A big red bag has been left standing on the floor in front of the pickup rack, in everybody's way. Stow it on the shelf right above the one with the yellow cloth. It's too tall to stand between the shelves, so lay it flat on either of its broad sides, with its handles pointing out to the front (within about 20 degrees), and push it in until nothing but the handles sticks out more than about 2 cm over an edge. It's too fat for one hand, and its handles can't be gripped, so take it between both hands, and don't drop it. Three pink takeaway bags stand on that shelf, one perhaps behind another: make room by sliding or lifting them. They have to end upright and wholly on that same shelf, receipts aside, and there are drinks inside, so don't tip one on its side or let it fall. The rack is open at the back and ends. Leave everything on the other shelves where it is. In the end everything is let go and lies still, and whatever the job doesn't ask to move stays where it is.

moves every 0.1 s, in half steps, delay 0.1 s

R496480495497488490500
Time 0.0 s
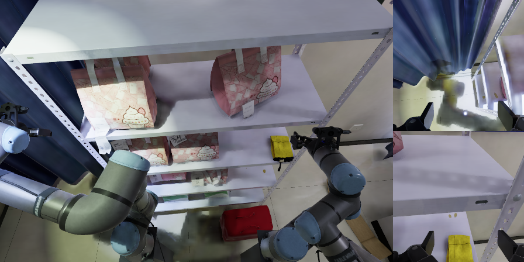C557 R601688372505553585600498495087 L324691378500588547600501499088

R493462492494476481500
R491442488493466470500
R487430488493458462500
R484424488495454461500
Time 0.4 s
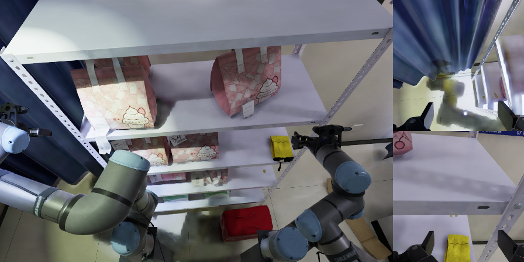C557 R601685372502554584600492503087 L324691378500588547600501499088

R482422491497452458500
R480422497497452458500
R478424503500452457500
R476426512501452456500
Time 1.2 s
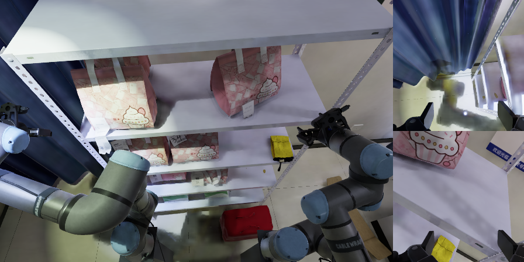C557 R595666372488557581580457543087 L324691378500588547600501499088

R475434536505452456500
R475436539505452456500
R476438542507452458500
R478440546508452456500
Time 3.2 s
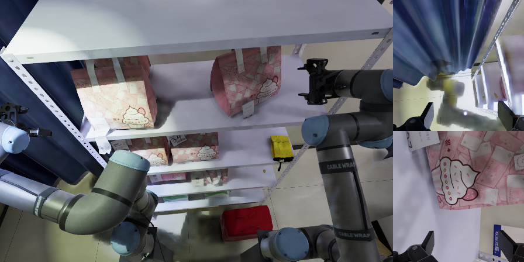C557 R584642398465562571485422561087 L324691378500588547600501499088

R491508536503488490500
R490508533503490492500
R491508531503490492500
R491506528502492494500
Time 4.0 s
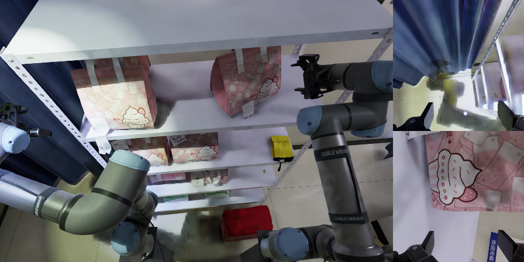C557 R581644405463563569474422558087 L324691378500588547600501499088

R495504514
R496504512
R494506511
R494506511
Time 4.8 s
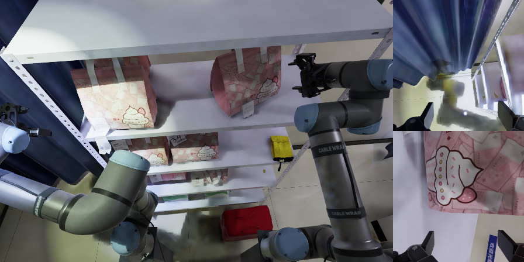C557 R580645408463562569473422556087 L324691378500588547600501499088

R497508508
R497508508
R495506506
R495506506
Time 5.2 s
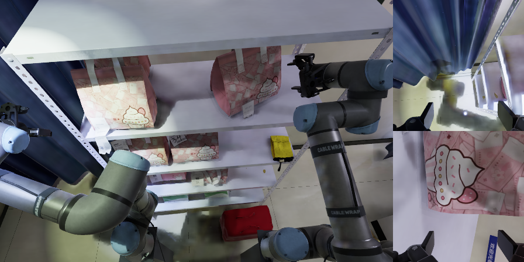C557 R580646408463562569473422556087 L324691378500588547600501499088

R495506506
R497506508
R497508508
R497508508
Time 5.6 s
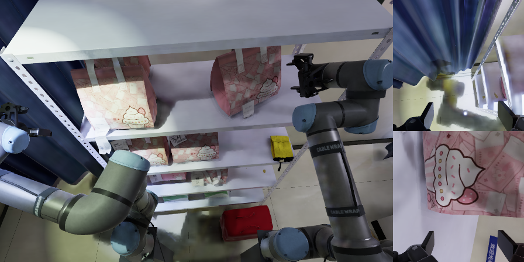C557 R579646409463562569473422556087 L324691378500588547600501499088

R498506506
R498504503
R498502503
hold
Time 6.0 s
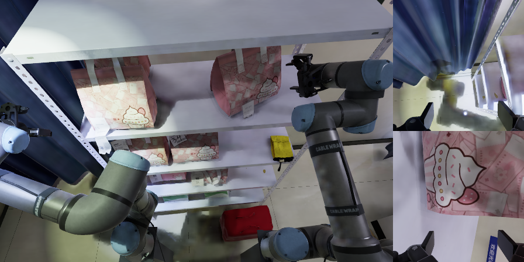C557 R579647410463562569473422556087 L324691378500588547600501499088

hold
R494510508499500502500
R489518514
R483526520496500502500
R479532524
R478534526494498501500
R477536527
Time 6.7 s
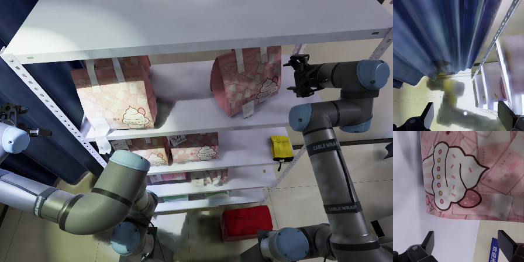C557 R577650412462563568473422557087 L324691378500588547600501499088

R477536527494498501500
R480530523
R475526516494496501500
R470524510495494504500
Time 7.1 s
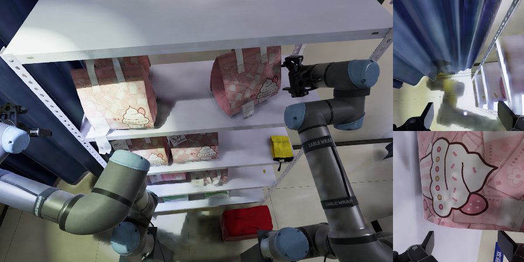C557 R574654415461564566473424559087 L324691378500588547600501499088

R464522505494492505500
R459524501492490507500
R460522500494490508500
R458518493491490508500
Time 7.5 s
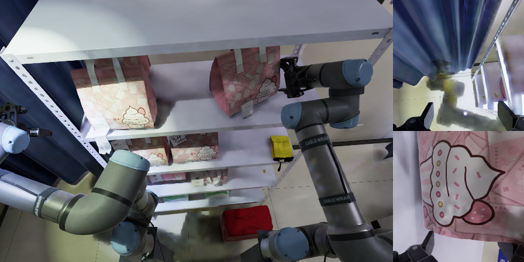C557 R570656416458565563472425560087 L324691378500588547600501499088

R456514489490490510500
R455510483487490510500
R454508481484490511500
R453504479484488511500
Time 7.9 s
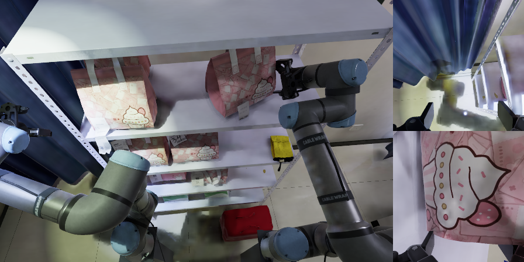C557 R566658415453566559473426561087 L324691378500588547600501499088

R459504481487490510500
R459504481487490510500
R458504483484492511500
R455504483484492511500
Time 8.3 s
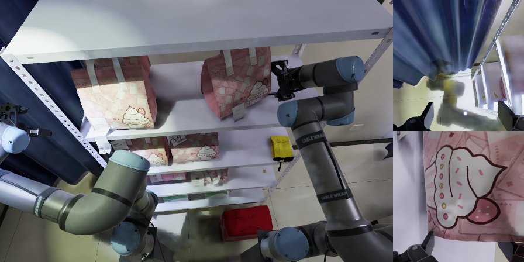C557 R560659412447567552473429565087 L324691378500588547600501499088

R454504485482492511500
R452504484482490511500
R460504487486492509500
R458504486486492509500
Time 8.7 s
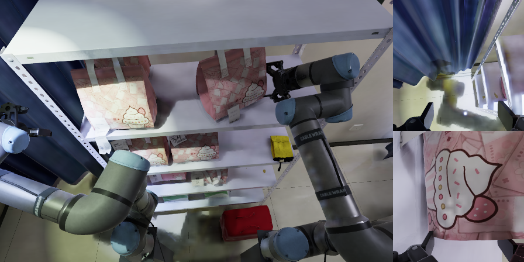C557 R554659410443568545474432569087 L324691378500588547600501499088

R459504484488494509500
R456504485488496509500
R455504483488496509500
R453504482488496509500
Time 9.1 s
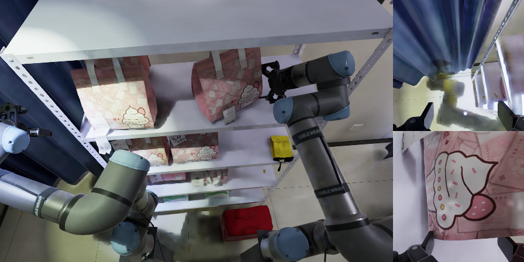C557 R550660408439568541475435572087 L324691378500588547600501499088

R453504482487496508500
R452506481487496508500
R464504485490498507500
R464502485492500507500
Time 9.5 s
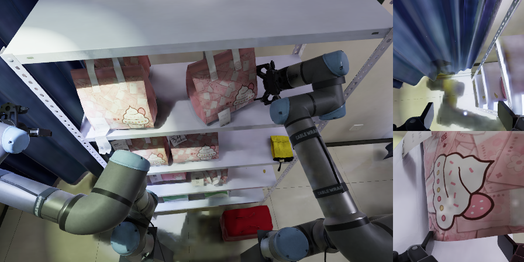C557 R545660406437568537476437574087 L324691378500588547600501499088

R464502485492500507500
R459502484494500505500
R456502482495500506500
R454502481495500506500
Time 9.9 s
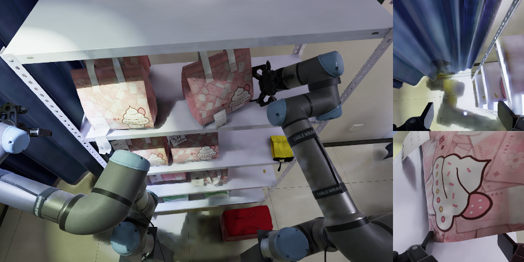C557 R540660405435567534477439576087 L324691378500588547600501499088

R454502481495502506500
R453502479495502506500
R462500484495502506500
R462500484496502505500
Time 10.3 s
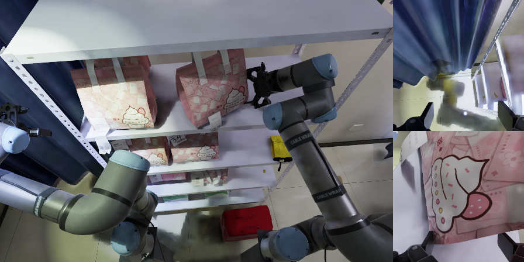C557 R534661402433566533480440578087 L324691378500588547600501499088

R460500483496502505500
R459500481496502505500
R456500482496504505500
R454500481498504506500
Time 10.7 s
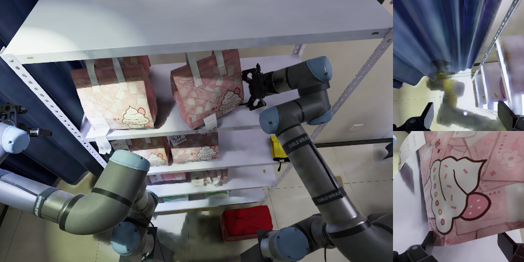C557 R529661400432565533481441579087 L324691378500588547600501499088

R454500481498504506500
R454500481499504504500
R462500484
R462500484499504504500
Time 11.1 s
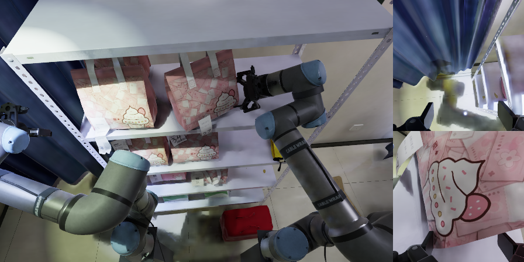C557 R524661398431564533484442579087 L324691378500588547600501499088

R461500485
R458500486499504504500
R456500485499504504500
R455500483499506504500
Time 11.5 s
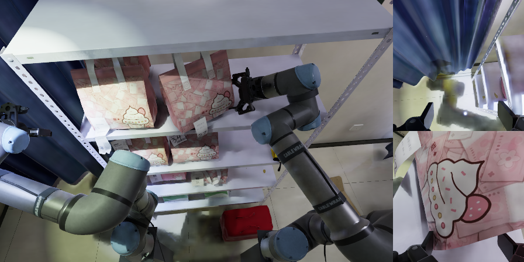C557 R519661396431563534486442580087 L324691378500588547600501499088

R455500483499506504500
R453500482499506504500
R461500485
R460498487
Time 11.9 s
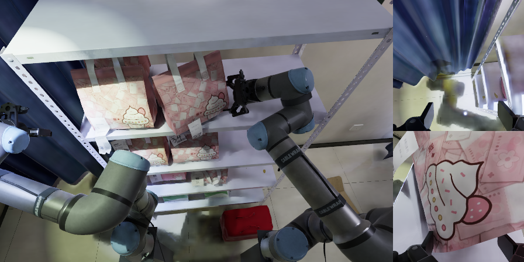C557 R514661394430562536489442580087 L324691378500588547600501499088

R460498487499504504500
R457498487499504504500
R455500486499506504500
R454500488499506504500
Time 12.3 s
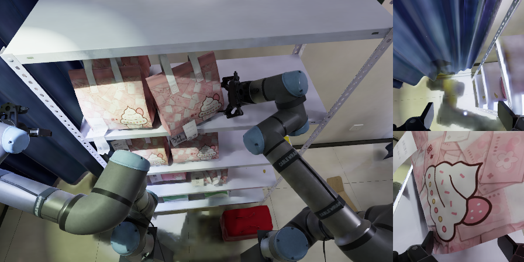C557 R509661393430561536491442581087 L324691378500588547600501499088

R452500487499506504500
R452500487499506504500
R461500488
R467500490
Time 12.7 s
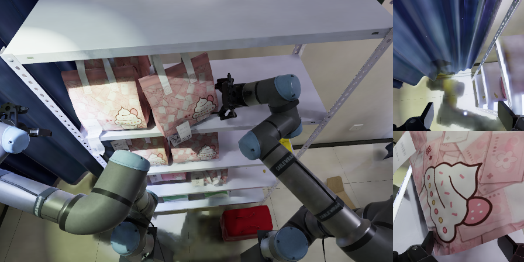C557 R503661391430560538494442581087 L324691378500588547600501499088

R473500492
R490496493 L507500490
R503492492 L513498480497500500500
R516488492 L520498470
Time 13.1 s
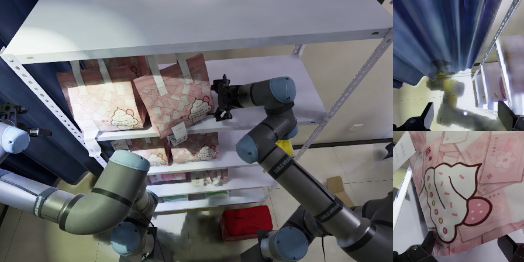C557 R501661390430560539495442581087 L324691377500588547600501499088

R523486490 L525498464496500502500
R529486492 L527498461
R530484490 L529498459495502504500
R532482491 L529498459495502504500
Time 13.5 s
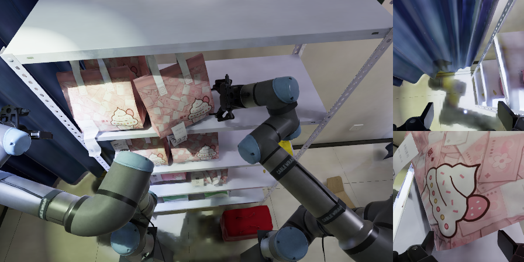C557 R503659389430560538495442581087 L327691373499589545600501499088

R530484490 L527498461
R529484492 L527498461494500501500
R527484491 L527498461
R527482491 L529498459494500501500
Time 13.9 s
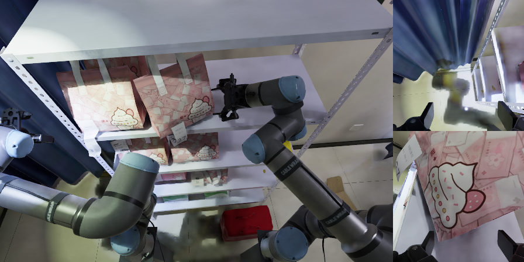C557 R507658388430560538495442581087 L330690368499590544600502498088

R527482491 L529500459
R527482491 L529500459495500504500
R527482491 L530500460495502504500
R527482491 L530498460495502504500
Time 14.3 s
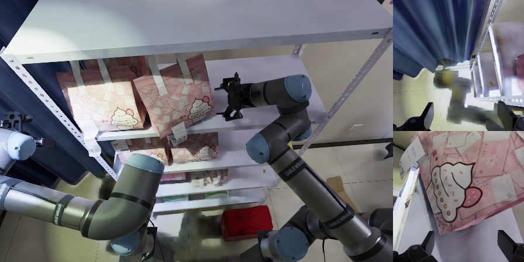C557 R510656387430560538495442581087 L334690364498591542600503498088

R527484491 L529498462
R524484491 L529498462494500501500
R523482490 L529500462494500501500
R523482490 L530500460493500502500
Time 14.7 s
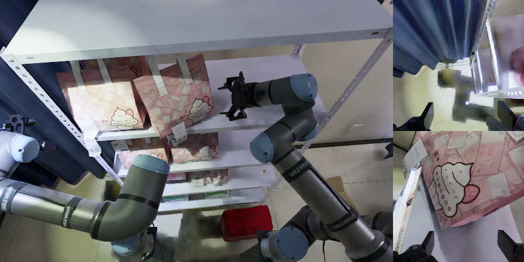C557 R513654386430560538495442581087 L337690359497592540600504497088

R521480489 L532500461493500502500
R521480489 L532500461495500504500
R520480490 L532500461495500504500
R520480490 L533500460
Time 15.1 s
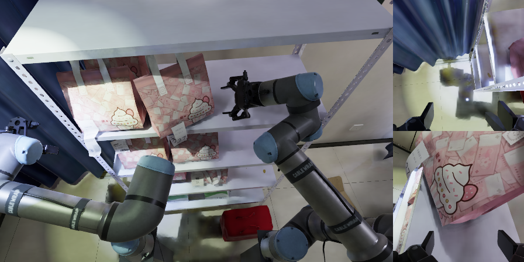C557 R515652385430560538495442581087 L340690355497593538600505497088

R520482490 L531500463496500502500
R521486489500502500500 L531500463493500502500
R522488487 L532500464493500502500
R524490485499504502500 L534500465493502502500
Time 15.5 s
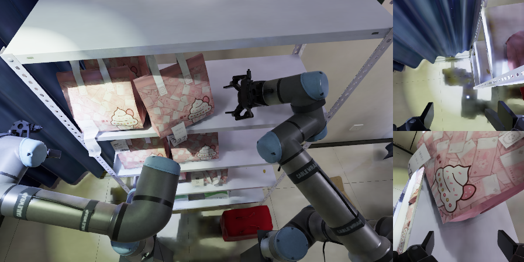C557 R517650384430560539495442581087 L344690351496593536600506497088

R524492485 L535500464493502502500
R525494484496504502500 L535500464493502502500
R525496484 L535500464495500504500
R525496484 L537500465495500504500
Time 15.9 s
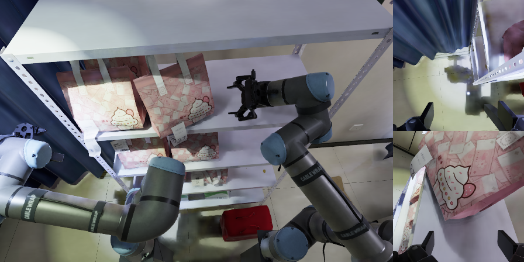C557 R520649382430560539497443582087 L349690346495594533600507496088

R524496485496502502500 L533500467495500504500
R525498484494504501500 L536500469493500502500
R526502482493506502500 L536500469493500502500
R529504479493506502500 L540500470493500502500
